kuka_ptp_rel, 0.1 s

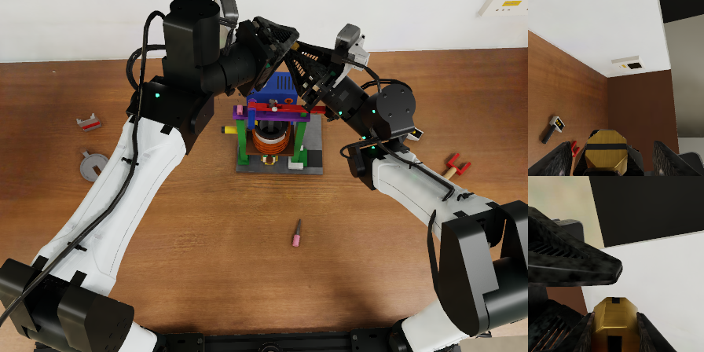R joints 13 102 61 63 -34 25, 466 -32 348, 61 74 28, 79 -57 -22, 24. L joints -22 102 96 -14 28 -67, 466 -19 359, 60 -75 -28, -1 -36 93, 53. Camera 70 30 787, 37 -2 -93, -3 -100 1

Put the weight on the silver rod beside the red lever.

R: PTP_REL {A1 -0.03, A2 0.09, A3 -0.02, A4 0.13, A5 0.03, A6 0.10}
R: GRIP(0.0)
L: PTP_REL {A1 -0.05, A2 0.06, A3 0.19, A4 -0.29, A5 -0.12, A6 -0.03}
L: GRIP(11.4)
